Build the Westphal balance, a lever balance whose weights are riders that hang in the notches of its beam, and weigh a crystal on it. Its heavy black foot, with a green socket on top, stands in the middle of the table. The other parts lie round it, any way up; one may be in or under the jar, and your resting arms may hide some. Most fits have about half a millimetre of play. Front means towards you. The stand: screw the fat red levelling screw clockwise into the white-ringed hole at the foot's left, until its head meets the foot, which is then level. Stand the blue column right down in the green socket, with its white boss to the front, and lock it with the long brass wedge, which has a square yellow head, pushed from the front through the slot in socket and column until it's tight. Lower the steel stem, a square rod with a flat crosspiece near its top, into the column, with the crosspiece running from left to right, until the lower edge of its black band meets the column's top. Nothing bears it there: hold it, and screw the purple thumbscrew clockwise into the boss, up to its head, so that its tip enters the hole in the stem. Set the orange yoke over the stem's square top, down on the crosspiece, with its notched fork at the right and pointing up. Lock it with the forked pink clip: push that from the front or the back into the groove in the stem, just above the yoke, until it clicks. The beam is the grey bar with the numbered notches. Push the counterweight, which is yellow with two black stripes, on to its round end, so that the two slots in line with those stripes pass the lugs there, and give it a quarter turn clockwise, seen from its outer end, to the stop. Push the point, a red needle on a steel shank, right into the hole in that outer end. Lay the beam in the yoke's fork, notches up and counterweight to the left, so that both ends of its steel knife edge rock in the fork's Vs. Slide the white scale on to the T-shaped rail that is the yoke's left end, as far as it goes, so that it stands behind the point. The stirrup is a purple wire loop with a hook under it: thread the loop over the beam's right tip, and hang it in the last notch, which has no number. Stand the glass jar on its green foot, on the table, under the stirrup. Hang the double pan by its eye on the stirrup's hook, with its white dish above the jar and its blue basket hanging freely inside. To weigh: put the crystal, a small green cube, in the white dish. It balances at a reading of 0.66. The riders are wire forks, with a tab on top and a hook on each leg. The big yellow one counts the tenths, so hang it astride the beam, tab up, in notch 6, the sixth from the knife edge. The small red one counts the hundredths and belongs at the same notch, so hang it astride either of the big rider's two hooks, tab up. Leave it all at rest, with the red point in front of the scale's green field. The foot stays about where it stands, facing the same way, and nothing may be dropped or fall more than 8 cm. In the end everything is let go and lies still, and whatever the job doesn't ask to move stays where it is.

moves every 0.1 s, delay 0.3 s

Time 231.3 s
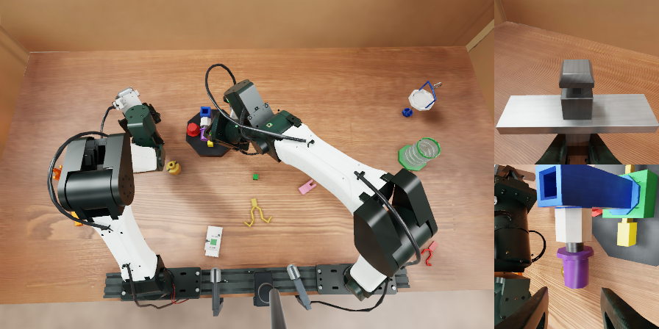C571 R477660323432570522572570498035 L411678360447529580583501555013

L500516498
L500519498497500499490
L500522498496500499490
L500524498496500499490
L500523498496499500490
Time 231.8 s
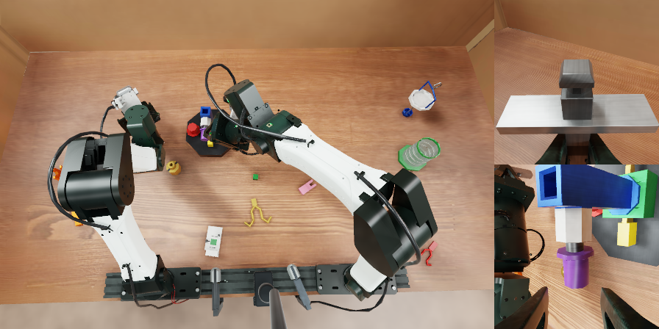C571 R477660323432570522572570498035 L411677361447526581583500555013

L500521498497499500490
L500518498
L499517497497500499490
L499517497497500499490
L500516497497500500490
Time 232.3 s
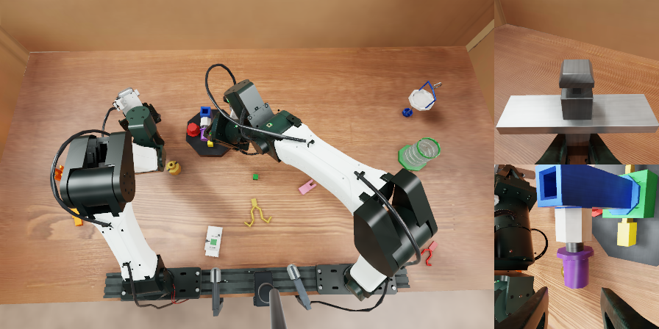C571 R477660323432570522572570498035 L411679361447527580583500555013

L501516497497500500490
L500517497497500500490
L500518497496500499490
L500518497496500499490
L500518497496500499490
L500518497496499500490
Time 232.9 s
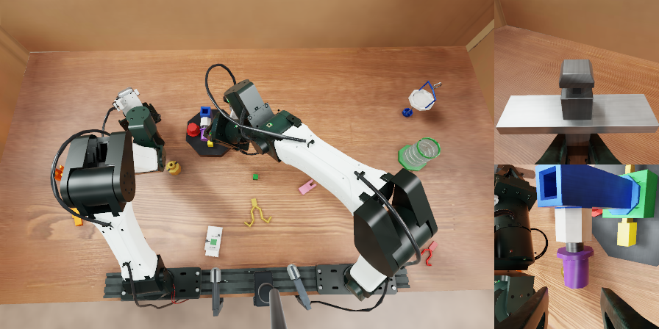C571 R477660323433570522572570498035 L411678361447526581583500555013

L500518497496499500490
L500518497496500500490
L499518497496500499490
L500518497496500499490
L500518497496500499490
L500518497496500500490
L500518497496500500490
L501518497496500499490
L500518497496500499490
L500518497496499499490
L500518497496499500490
L500518497496500500490
L500518497496500499490
L500518497496500499490
L500518497496500499521
L500518497496500500521
L500519496496500500515
L500520496495500499500
L500522495495500499500
L501522495495499499500
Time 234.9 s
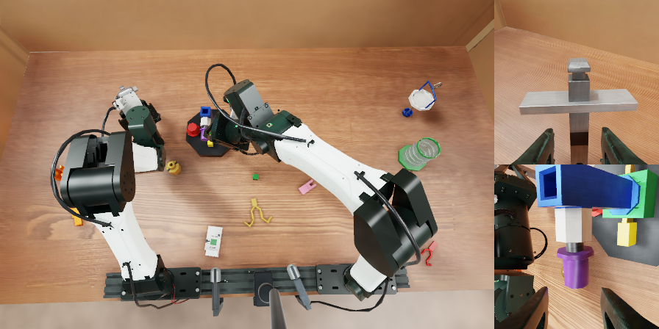C571 R477660323433570522572570498035 L411678361447525581583499555032

L501522495494499499500
L500522494494499499500
L504520488494500499500
L508518481494500499500
L511517475494500499500
L513513474495499499500
L511508477496499500500
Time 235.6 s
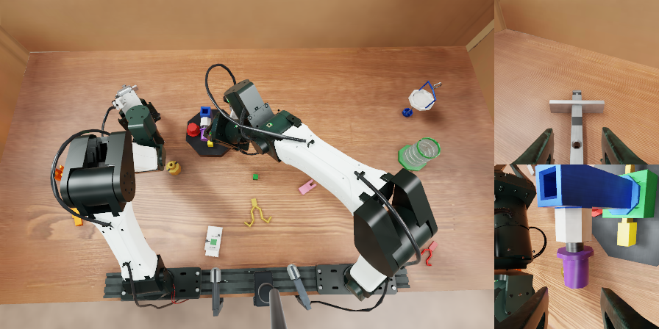C571 R477660323433570522572570498035 L411678361447525581583499555032

L507509481497498500500
L505511481496498500500
L506513481495499499500
L506512481496499499500
L507511482496499499500
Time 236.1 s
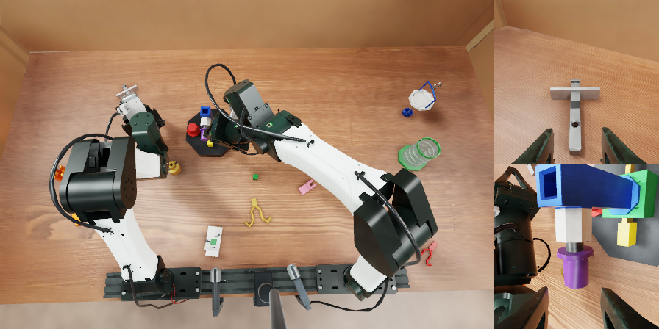C571 R477660323433570522572570498035 L415677356448526581584499554032

L507512482496499500500
L506512483495499500500
L503513485495498500500
L502513487495498500500
L501515487495499500500
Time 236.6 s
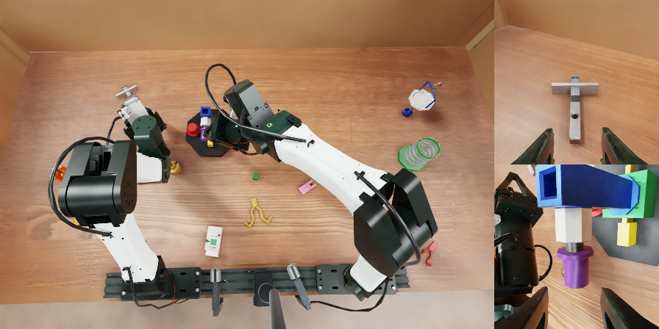C571 R477660323433570522572570498035 L417676354448526581584499554032

L502516487495499499500
L502516487495499499500
L502515488495499499500
L502515488495499500500
L502515488495499500500
L502515488495499500500
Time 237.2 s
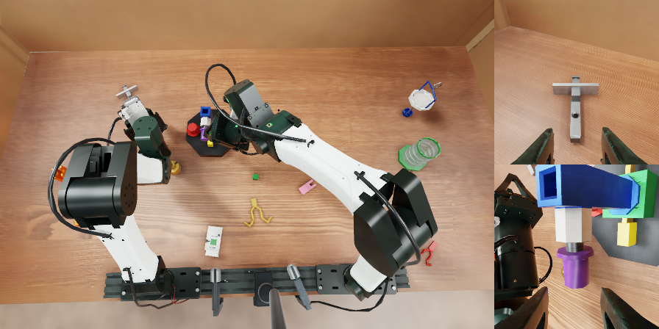C571 R477660323433570522572570498035 L417676353447525581584499555032

L502515488495499500500
L502515488495499500500
L502516488495499500500
L502516488495499500500
L501512491496500500500
L501511492496500500500
L501511493496500500500
L501511493497500499500
L501511493497500499500
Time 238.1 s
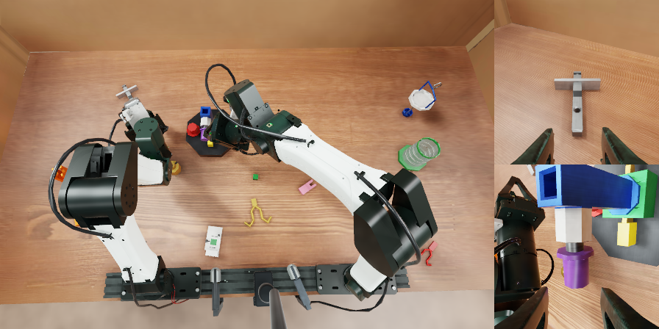C571 R477660323433570522572570498035 L418677352447526581583500555032

L501511493496500500500
L501511493496500500500
L501510493497500500500
L501511493497500500500
L501511493496500500500
L501512493496500499500
L501511493496500499500
L498511498488500494524
L496511503480501489524
L492497517477501483512
L489484529478500478500
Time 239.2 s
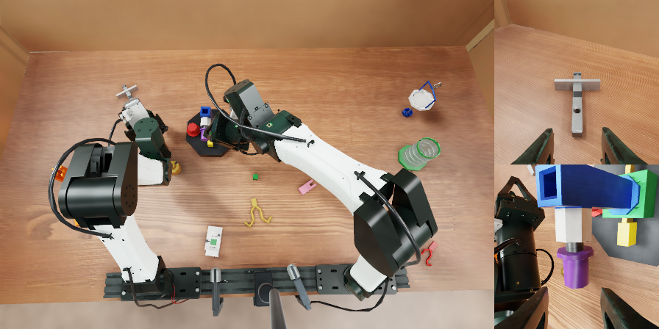C571 R477660323433570522572570498035 L418678351447529579583501555038

L486491533486500481500
L487504535495500486500
L493518521497501491500
L498532504493501494500
L500530496493501496500
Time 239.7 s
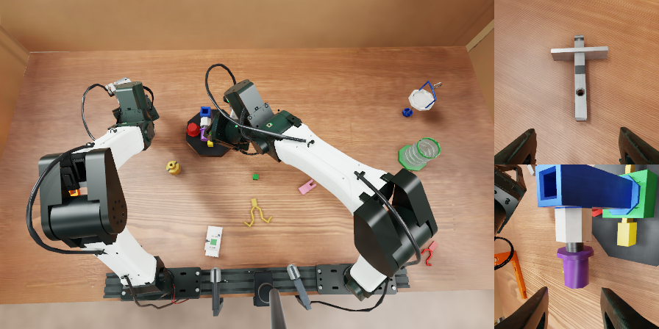C571 R477660323433570522572570498035 L414677358456564564584504554056

L498522497495500497500
L497521497496499497500
L497520497496499498500
L497521497495499498500
L497520497495499498500
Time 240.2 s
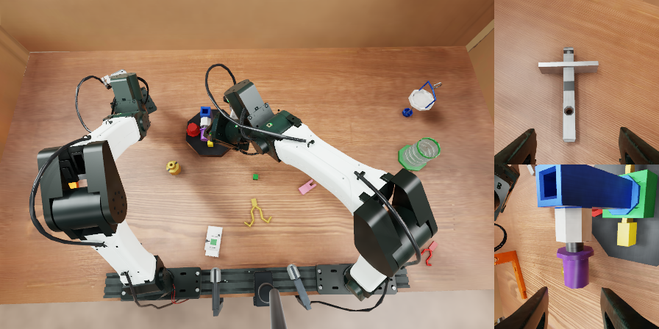C571 R477660323433570522572570498035 L413678362461566564585500553056

L497520497495499498500
L497520497495499498500
L496520497496499498500
L496520497496499498500
L497520497496499498500
L496520497496499498500
L496520497495499499500
L497520497496499499500
L496520497496499499500
L496520497495499499500
L496520497495499499500
L497520497496499499500
L496519497496499499500
L496520497495499499500
L497520497495499499500
L496519497496499499500
L496520497496499499500
L496520497495499499500
L496520497495499499500
L496520497496499499500
L497520497496499499500
L496520497495499499500
L498512498497500499500
L499504500499500500500
L499504499
L499505499
L499505499
L498505499
L498505499
L498505499
L499505499
L498505499
L499505499
L499505499
L499505499
L499505499
L499505499
L499505499
L499505499
L499505499
L499505499
L499505499
L499505499
L499504500
L499504499
L499504500
L499504500
L499504500
L499504500
L499507499
L498509499498499499500
L498511498
L498510499498500499500
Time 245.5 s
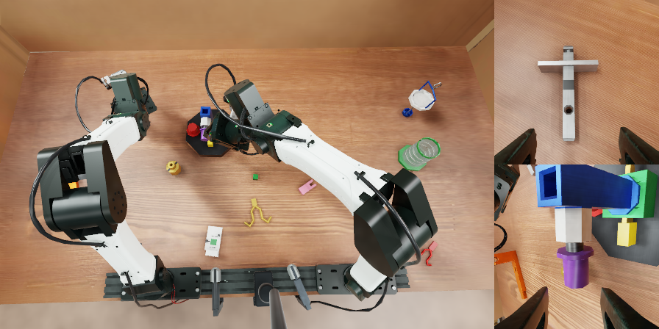C571 R477660323433570522572570498035 L413679362461566564585499553056

L498510499498500499500
L498510499
L499508500
L500505500
L500503500
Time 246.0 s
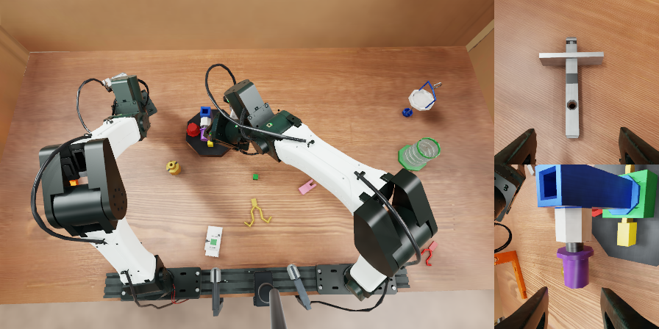C571 R477660323433570522572570498035 L413682361461568562585500553056

L500502500
L500502500
L500502500
L500502500
L500502500
L500502500
L500502500
L501502500
L501502500
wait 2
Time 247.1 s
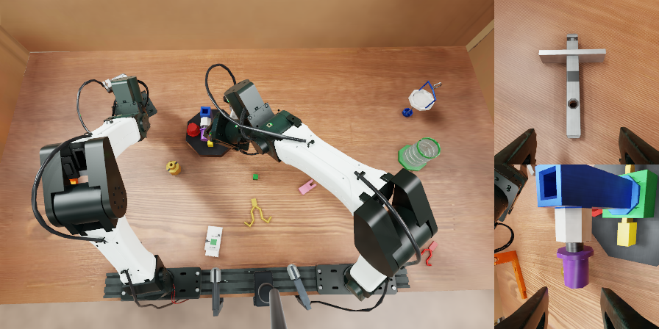C571 R477660323433570522572570498035 L412683361461569562585500553056

hold
L495508506499499500500
L490515512
L490512511
L490510511
L491505513
L493503513
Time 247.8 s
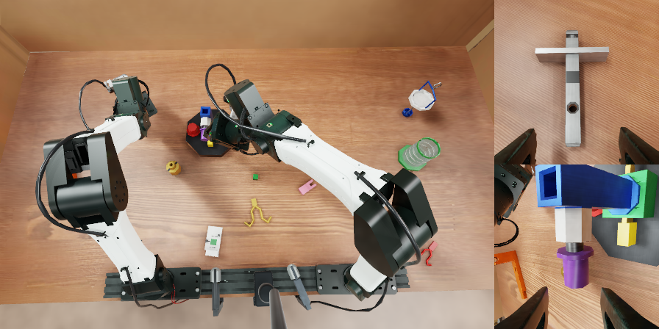C571 R477660323433570522572570498035 L411687363461570560584500554056

L494505510
L494505510
L495504510
L496501507
L497501506
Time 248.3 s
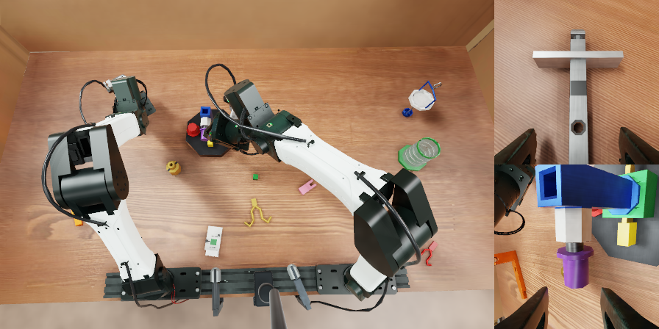C571 R477660323433570522572570498035 L408691366461570560584500555056

L496500508
L495502508
L495503508
L496502506
L498499505
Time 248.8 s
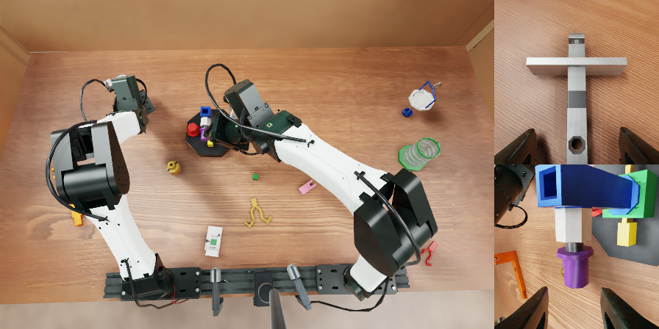C571 R477660323433570522572570498035 L407693369461570560584499555056

L499499502
L499500502
hold
hold
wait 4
L500499500500500501460
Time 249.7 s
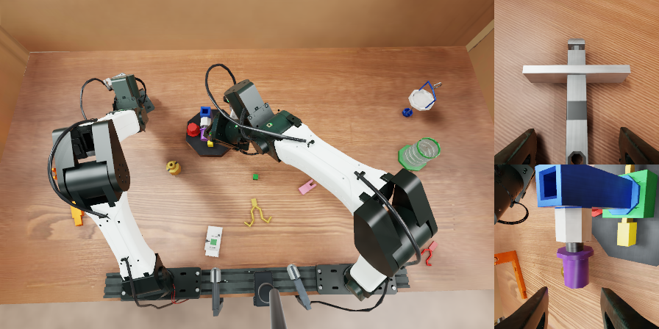C571 R477660323433570522572570498035 L406694370461569560584500555056

L500499500500500501460
L500499500500500500470
L500500500500500500489
L500499500500500500493
L500499500500500500493
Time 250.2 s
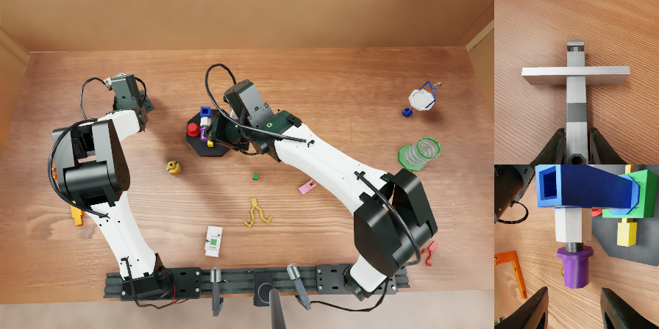C571 R477660323433570522572570498035 L406694370461569560584500554015

L500499500501500500493
hold
hold
hold
hold
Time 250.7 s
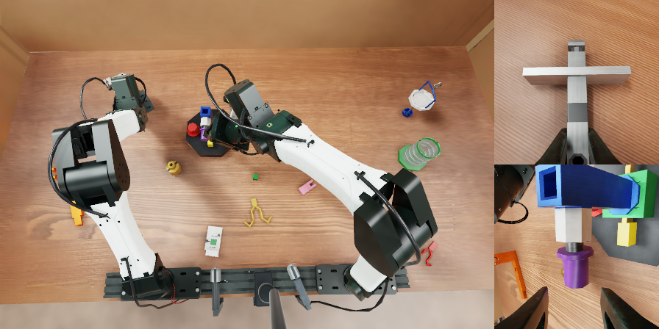C571 R477660323433570522572570498035 L406694371461569561584500554013

R498486506503499503506 L501487499
R495472513505498505506 L501474498
R489457530513495512500 L514459494505508500490
R483446546520491519500 L527443491511516500490
R484453556527487522500 L542432487519526500490
R487468558530484522500 L552425487523532500490
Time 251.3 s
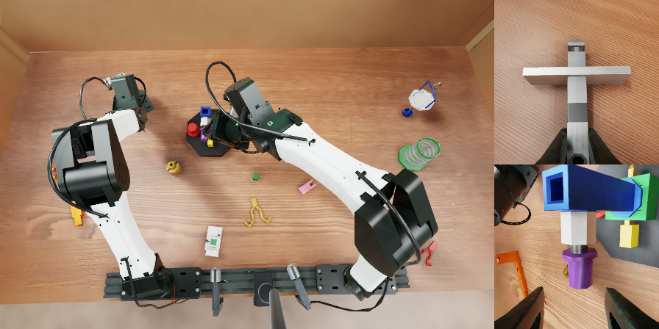C571 R476656325431568524570571500041 L406694370462570560585501553013

R493484546528484516500 L560429484523536499490
R497491535525484512500 L565437481522539499490
R497495517516488507500 L567441479522541499490
R496497505509491503500 L569442477522541500490
R495500499503494501500 L571440476522542500490
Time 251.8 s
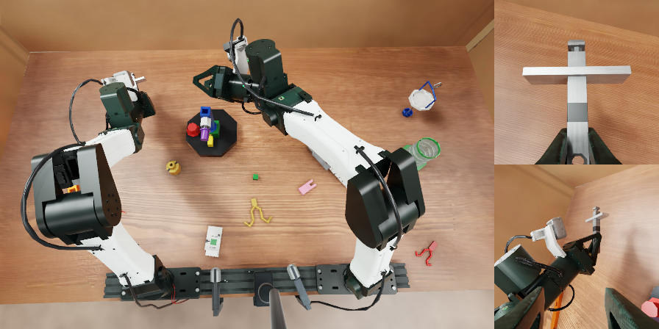C571 R472637349411530535543581539041 L420674364484553583597491524013

R495501501502496501500 L571438474523542499490
R495502503 L563444475521538499490
R496503503 L558451475518534499490
R496503504 L542467479512524500490
R496503504 L529477483507516500490
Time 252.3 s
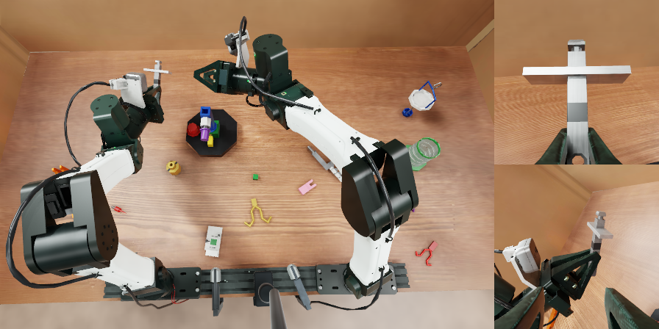C571 R472635351407523530536579549041 L441655358526527593596490476013

R496503504 L519483487504509500490
R496503504 L514484490504506500490
R496504504 L511485491504504501490
R497504503 L511485491504504501490
R498503502 L510485492504503501490
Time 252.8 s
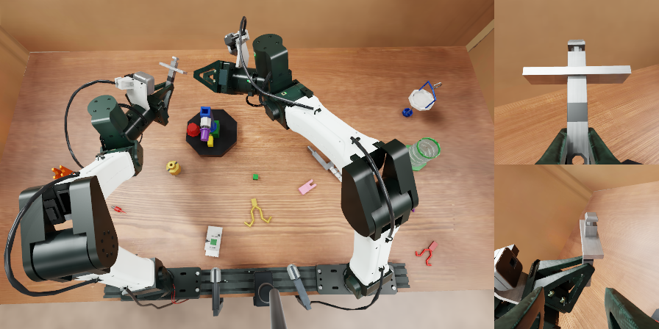C571 R472635351407523530535579550041 L451648355546518587589492454013

R499501501 L510485492504503500490
L510485492504503500490
L510485492503503500490
R499501501 L510485492503503500490
R499501501 L510485492503503500490
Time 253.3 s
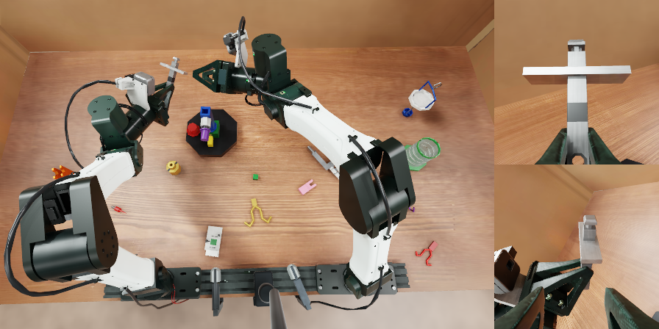C571 R471636352407523529535579550041 L451648354547517587588493454013

R499501501 L510485492503503500490
R499501501 L510485492503503500490
L510485492503503500490
L510485492503503500490
L509487494503503500490
L505494496
L502501498
L501502499
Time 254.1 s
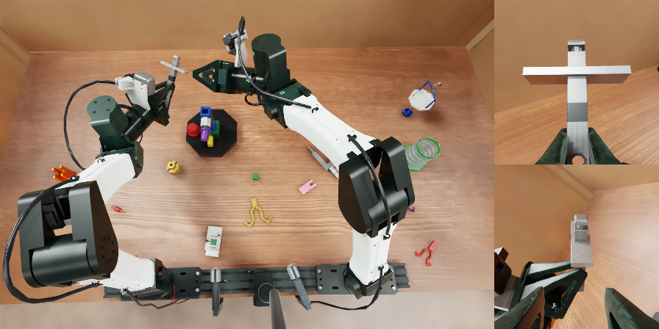C571 R471636352407522529535579551041 L453645353548515586588495452013

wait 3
R497501502
R494501504
R492501504501500500500
R492502503
R492502504
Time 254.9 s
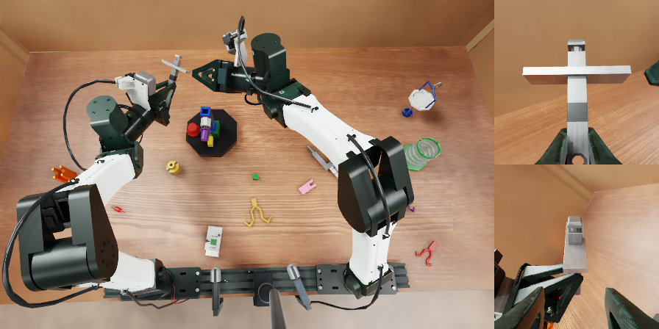C571 R471636353407522529535579551041 L453644353549514586587495451013

R491501503
R493501501
R494502499
R495503498
R495504498
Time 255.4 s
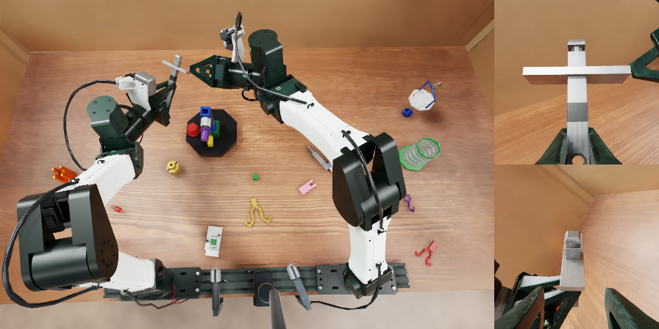C571 R469635355407521529534578552041 L454644353549515586587495451013

R495505497
R495504497
R495504497
R496504497
R496504497
R495504497
R495504497
R496504497
R496504497
R496504497
R495504497
R495504497
R496504497
R497503498
R498503498
R498503498
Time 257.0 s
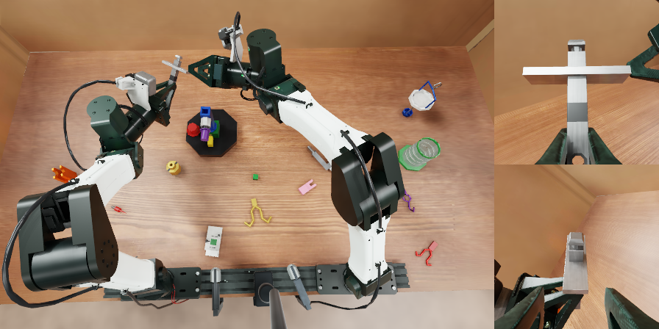C571 R468635355407520529533578553041 L454644353549515586587495451013

R498503498
R498503498
R498503499
R498503499
R499502499
hold
R495502501
R490503503
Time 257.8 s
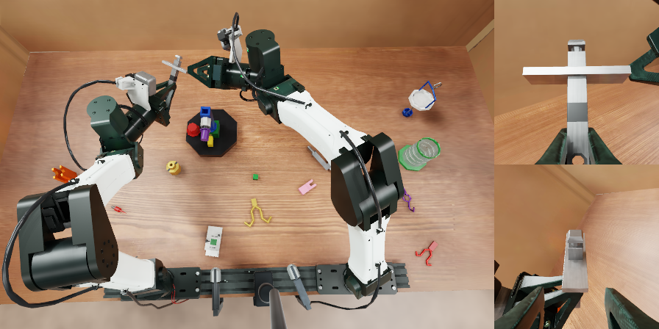C571 R468636355407521529534578552041 L454644353549515586587495451013

R487504504
R487505503
R490504503
R491503504
R491501504
R491502504
R493503503
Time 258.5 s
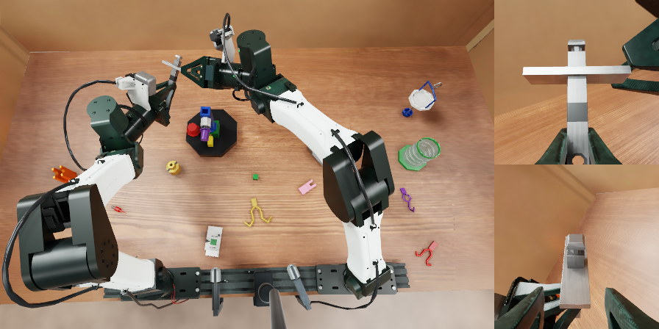C571 R464637356407521529534578553041 L454644353549515586587495451013

R496502502
R498502501
hold
hold
hold
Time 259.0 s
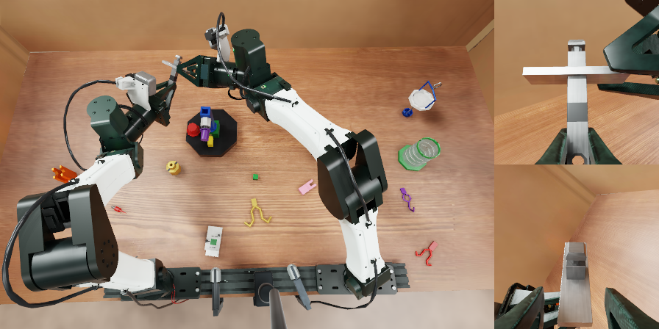C571 R461637357407522529534578553041 L454644353549515586587495451013

hold
R498502499
R497503498498500500500
R498503498
R499503499
R500502500
hold
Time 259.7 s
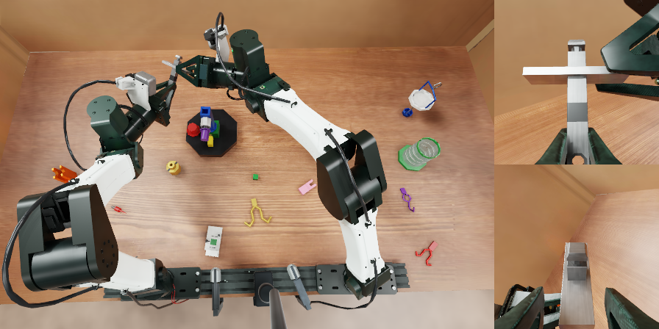C571 R460637357407522529534578552041 L454644353549515586587495451013

hold
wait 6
R500500500500500500468
R500500500500500500468
R500500500500500500484
R500500500500499500489
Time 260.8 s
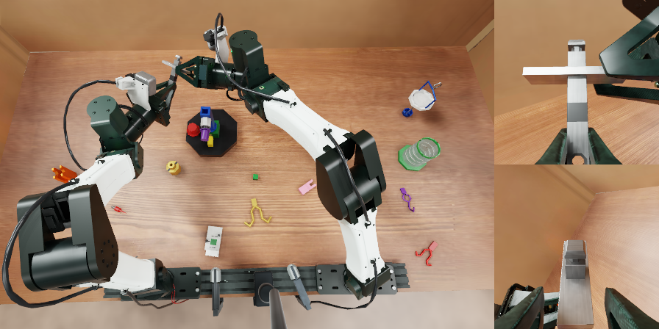C571 R460638356407522529534579551033 L454644353549515586587495451013

R500500500500499500489
R500500500500500500489
hold
hold
hold
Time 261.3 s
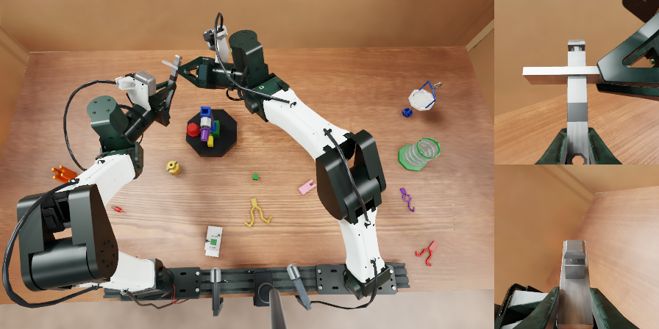C571 R460638356407522529535579551020 L454644353549515586587495451013

hold
L500500500500500500514
L500500500500500500511
L500500500499500500508
R500497499
R501494499
R501495499
R500495499
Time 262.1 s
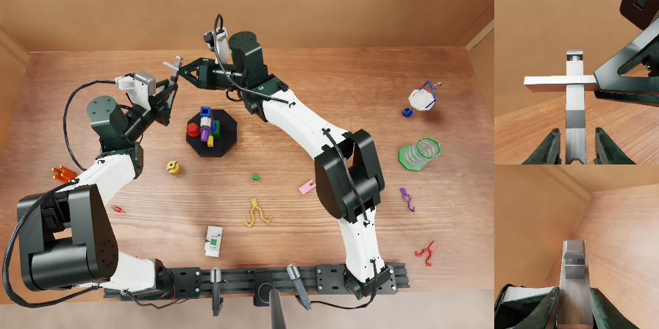C571 R460640357407523529536579550020 L454644353549514586587495451024

R501495499
R501495499 L496497493
R500494499 L493496488
R501495499 L490496484
R501495499 L492501487
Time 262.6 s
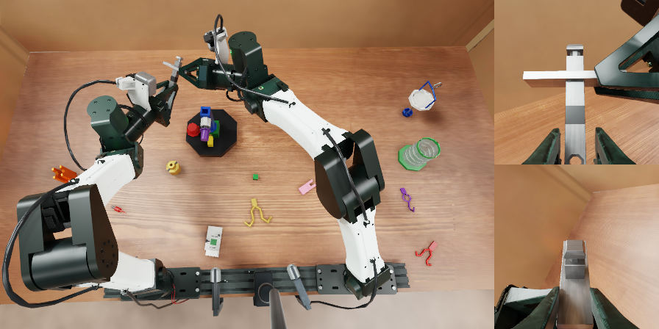C571 R460640357407523529536579550020 L454644352549515586587494451024

R501495499 L492503489
R501495499 L492504490
R501495499 L490504489
R501495499 L490503489
R501495499 L490504489
